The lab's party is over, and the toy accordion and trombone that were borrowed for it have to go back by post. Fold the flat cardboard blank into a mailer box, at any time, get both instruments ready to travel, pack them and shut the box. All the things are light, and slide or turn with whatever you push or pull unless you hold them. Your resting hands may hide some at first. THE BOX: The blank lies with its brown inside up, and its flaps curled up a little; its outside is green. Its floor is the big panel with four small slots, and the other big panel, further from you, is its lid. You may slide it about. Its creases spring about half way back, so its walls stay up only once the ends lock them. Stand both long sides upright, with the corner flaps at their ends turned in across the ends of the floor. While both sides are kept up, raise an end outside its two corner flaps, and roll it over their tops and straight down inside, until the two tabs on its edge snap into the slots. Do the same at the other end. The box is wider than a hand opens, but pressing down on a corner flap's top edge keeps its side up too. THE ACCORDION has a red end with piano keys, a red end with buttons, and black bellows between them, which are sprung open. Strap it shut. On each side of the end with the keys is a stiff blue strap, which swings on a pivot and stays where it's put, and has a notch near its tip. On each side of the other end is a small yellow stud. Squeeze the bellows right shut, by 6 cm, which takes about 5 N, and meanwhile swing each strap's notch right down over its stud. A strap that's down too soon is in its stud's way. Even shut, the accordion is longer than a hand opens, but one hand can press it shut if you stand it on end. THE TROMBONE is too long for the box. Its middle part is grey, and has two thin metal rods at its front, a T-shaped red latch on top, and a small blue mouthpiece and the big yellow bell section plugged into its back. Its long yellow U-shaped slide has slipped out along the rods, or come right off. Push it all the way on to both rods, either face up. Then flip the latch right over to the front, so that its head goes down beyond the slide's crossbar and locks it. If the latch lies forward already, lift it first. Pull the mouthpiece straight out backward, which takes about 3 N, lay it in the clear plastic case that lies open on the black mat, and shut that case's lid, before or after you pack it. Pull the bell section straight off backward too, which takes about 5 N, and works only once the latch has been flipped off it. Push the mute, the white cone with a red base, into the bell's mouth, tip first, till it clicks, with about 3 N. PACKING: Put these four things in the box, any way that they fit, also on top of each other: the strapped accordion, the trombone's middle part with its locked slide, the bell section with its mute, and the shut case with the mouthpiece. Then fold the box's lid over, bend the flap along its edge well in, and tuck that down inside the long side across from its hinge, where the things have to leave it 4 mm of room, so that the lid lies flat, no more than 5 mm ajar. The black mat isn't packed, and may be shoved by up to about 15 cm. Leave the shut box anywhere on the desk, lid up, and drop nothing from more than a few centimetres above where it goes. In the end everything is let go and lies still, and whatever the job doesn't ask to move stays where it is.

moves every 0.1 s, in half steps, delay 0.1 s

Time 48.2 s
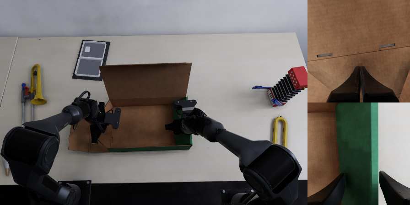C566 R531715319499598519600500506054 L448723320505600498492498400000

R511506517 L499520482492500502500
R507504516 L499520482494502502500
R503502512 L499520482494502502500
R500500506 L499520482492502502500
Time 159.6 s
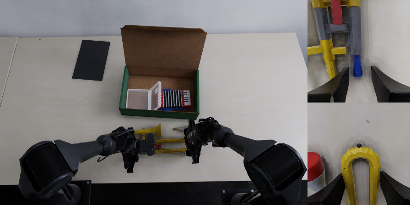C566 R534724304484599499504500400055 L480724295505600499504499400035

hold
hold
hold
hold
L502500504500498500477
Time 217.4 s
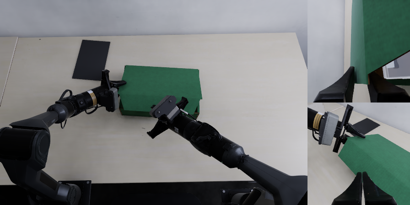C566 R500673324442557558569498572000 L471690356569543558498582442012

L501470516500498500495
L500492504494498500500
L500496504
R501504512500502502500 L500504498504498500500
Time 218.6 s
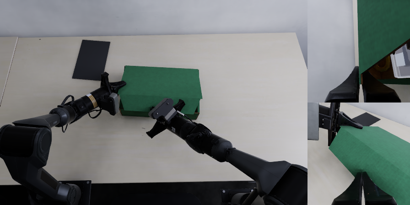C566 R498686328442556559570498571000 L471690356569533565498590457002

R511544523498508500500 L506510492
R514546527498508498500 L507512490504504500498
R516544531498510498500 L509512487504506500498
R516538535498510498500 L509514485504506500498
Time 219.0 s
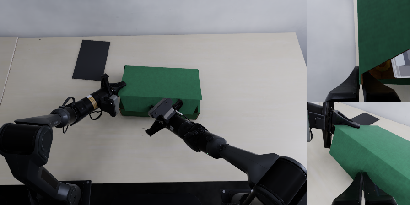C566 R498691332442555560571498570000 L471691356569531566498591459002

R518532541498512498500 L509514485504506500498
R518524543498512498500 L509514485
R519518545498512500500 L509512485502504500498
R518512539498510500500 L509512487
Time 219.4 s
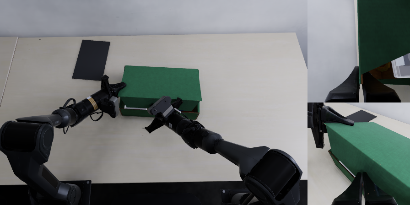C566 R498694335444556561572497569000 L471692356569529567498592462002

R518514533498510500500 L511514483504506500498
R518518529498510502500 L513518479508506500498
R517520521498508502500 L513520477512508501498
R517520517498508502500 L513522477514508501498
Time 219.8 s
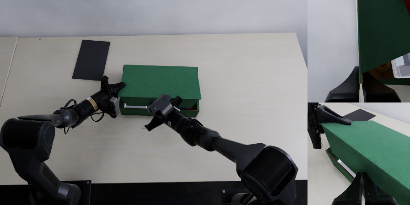C566 R498697337445557561573497568000 L471693356568526569499594465002

R519516515500508502500 L515518477512508501498
R517514511500506502500 L515520477508508502498
R517512509502506502500 L515522477506508502498
R517510509502506504500 L515520477504508502498
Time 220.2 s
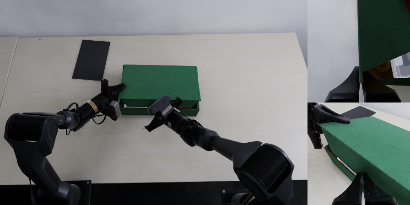C566 R498699336445558561573498568000 L471695356568522570499595470002

R517506509502506502500 L515518477500508502498
R515502511500506502500 L515516479498508502498
R515502511 L515514479498508502498
R515502511500506502500 L515514479498508502498
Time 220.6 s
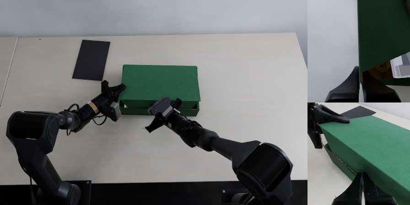C566 R498700336445557561573497568000 L471695355568521570499596472002

R515502511500506502500 L515514479498508502498
R513502511 L513514481498508502498
R513500511 L513512483498506502498
R511500511 L511512485496506502498
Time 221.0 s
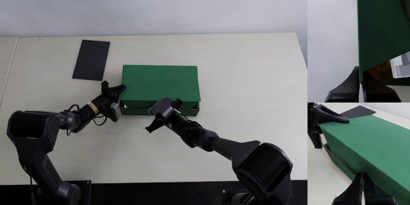C566 R498700336445557561573497568000 L471695355568520570499596473002

R511498511 L511510485496506502498
R511498511 L511510485496506502498
R514482491500502502500 L511512485496506502514
R516468471500500502500 L509510485496506502514
R517444473 L489508491498504502510
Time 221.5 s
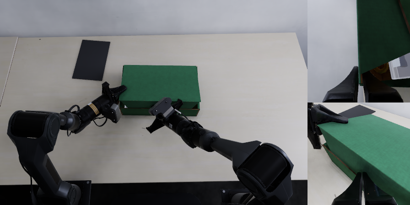C566 R501699335446557562574498567000 L473698351571523566497595470014

R509430475 L456498508
R504436494500500500500 L435492518
R503444512500502498500 L421486520502492498500
R500464532500504498500 L413468523502492498500
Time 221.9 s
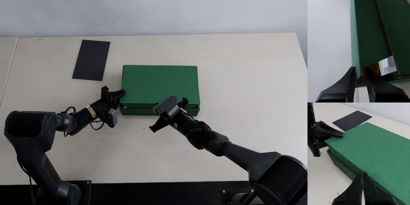C566 R503690335446556563575498566000 L469699350573525564494595469015

R498482544500506498500 L409452523504492496500
R496494530 L427450526506492498500
R493514512496500496500 L428440530510492497500
R492526500494498494500 L420432532510490499500
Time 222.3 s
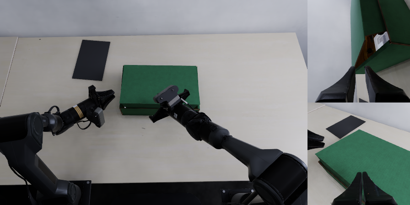C566 R503687341449556565578498563000 L459697349573526563495594466015

R492528496494498494500 L420432530510490499500
R492534494494496492500 L439446527510490499500
R490538493492496492500 L461458526510492497500
R490528493494496494500 L473466526510492497500
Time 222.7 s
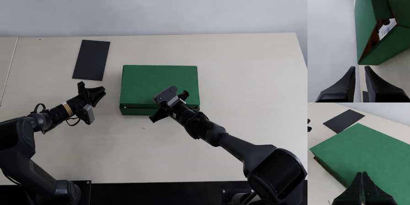C566 R504693342451560563578499562000 L451692349573526563495594466015

R489526491494496494500 L475466527510492497500
R489526491496496494500 L475466527510490497500
R489528491496494494500 L475466527510490499500
R489524489496494494500 L479470521510492499500
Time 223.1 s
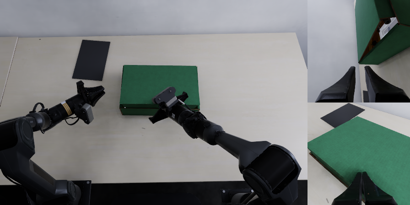C566 R504696342452563562578499562000 L451691350573526563495594467015

R489520489496496494500 L487480515506494498500
R489520489496496494500 L492488508
R489522489496494494500 L498492504
R489524487494494494500 L500496502
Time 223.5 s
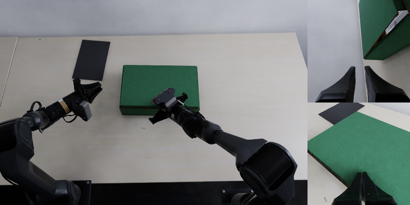C566 R504699342453564561579499562000 L448689353571524566497595469015

R487524487494494494500
R489520487496494494500
R489516487496494494500
R489510487498494496500
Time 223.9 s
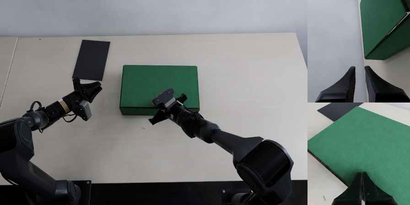C566 R504702342454566559578499562000 L448688353571523566497595470015

R489508487498496496500
R489508487498494496500
R489508487498494496500
R491506488
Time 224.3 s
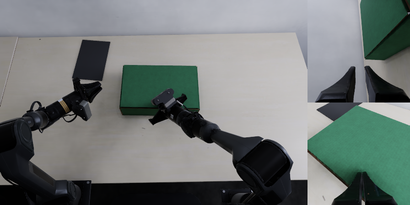C566 R504702342454566559578498562000 L448688353571523566497595470015

R493504490
R496502494
hold
hold
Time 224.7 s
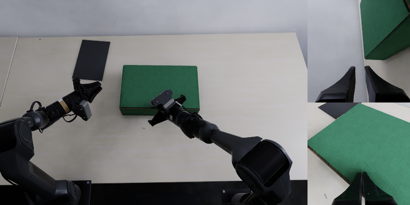C566 R503703341454567558577498563000 L448688353571523566497595470015

hold
hold
R523488483500502500540 L500500500500500500534
R544476468500506500540 L500500500500500500534
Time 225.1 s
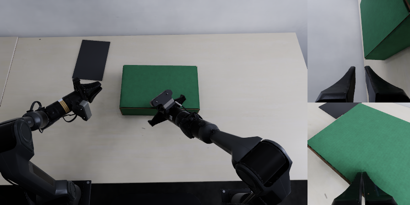C566 R503703341454567558577498564006 L448688353571523566497595470023

R560468459500508500537 L500500500500500500520
R566460458502510502517
R568454460504510504505
R568454464506510504500
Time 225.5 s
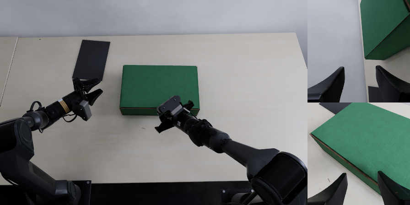C566 R511699333456568558578498562048 L448688353571523566497595470049

R570452464506510504500
R570454464504510504500
R566458466504512504500
R549470477504510504500
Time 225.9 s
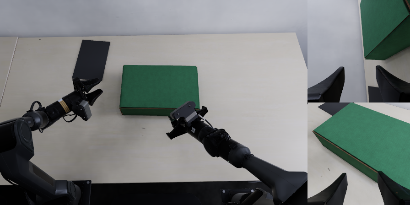C566 R521692326457567561581498559048 L448688353571523566497595470049

R541474482504508502500
R537474484504508502500
R535474484502508502500
R531478486502508502500
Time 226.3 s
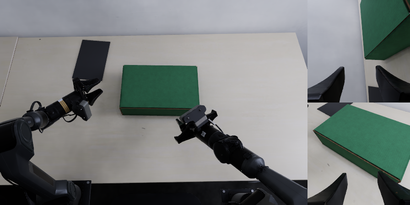C566 R527688322458566562582499557048 L448688353571523566497595470049

R527482488502508502500
R524484491504506500500
R522486493504506500500
R522486493504506500500
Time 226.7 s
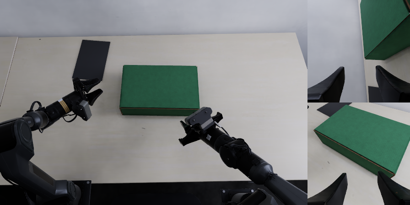C566 R530686319458566562583499556048 L448688353571523566497595470049

R522486493504506502500
R520486495504506502500
R514488497504506502500
R510490501
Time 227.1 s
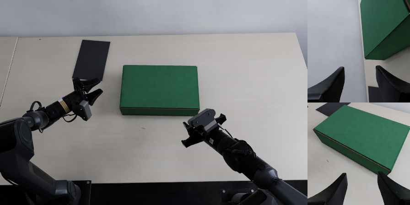C566 R533685318459566563583498555048 L448688353571523566497595470049

R508492502
R506494502
R504492502
R504492500
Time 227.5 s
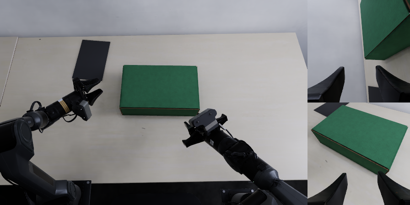C566 R533685318460566564584498554048 L448688353571523566497595470049

R502494502
R502496502
R500496502
R500496502
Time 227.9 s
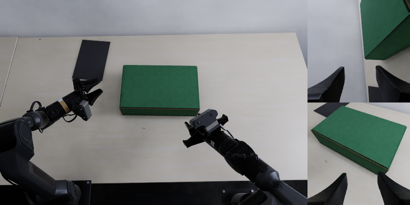C566 R534685318460565565584498554048 L448688353571523566497595470049

hold
hold
hold
hold
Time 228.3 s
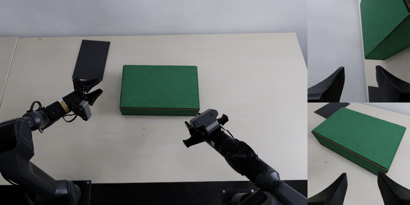C566 R534684318460565565585498553048 L448688353571523566497595470049

hold
hold
hold
hold
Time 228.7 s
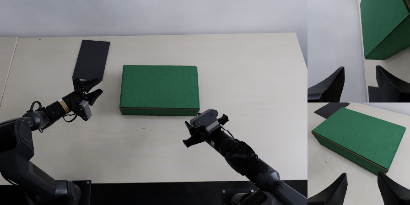C566 R534684318460565565585498553048 L448688353571523566497595470049

hold
hold
hold
hold
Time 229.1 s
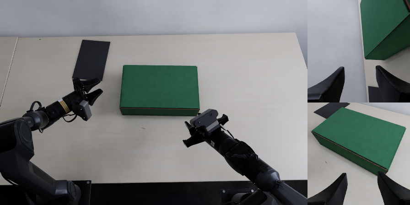C566 R534684318460565565585498553048 L448688353571523566497595470049

hold
hold
hold
hold
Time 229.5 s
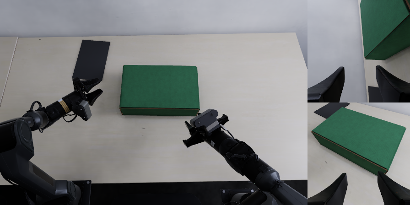C566 R534684318460565565585498553048 L448688353571523566497595470049

done
